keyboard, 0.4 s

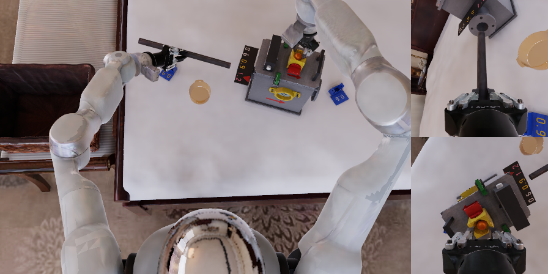R 311 993 599, 14 98 11, -67 1 74, 30. L -55 1178 706, 69 53 49, -19 79 -58, 16. Camera 1278, 1 95 31, 100 -1 0

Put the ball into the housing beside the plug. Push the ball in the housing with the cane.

R> a1 r14 s5 q2 l1 x7 L> x16
